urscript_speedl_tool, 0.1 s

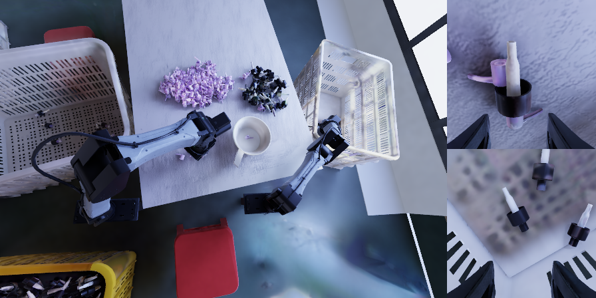R 693 990 368, 17 98 8, 72 -7 -69, 43. L 4 695 186, 1 100 0, 67 -1 74, 44. Camera 1157, 13 95 27, 99 -14 0

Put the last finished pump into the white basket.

speedl(in_tool([0.005, -0.001, -0.001, 0.00, 0.00, 0.00]), a=5) # right
rq_move(141) # right
speedl(in_tool([0.001, 0.002, 0.036, 0.03, 0.00, 0.00]), a=5) # left
rq_move(139) # left
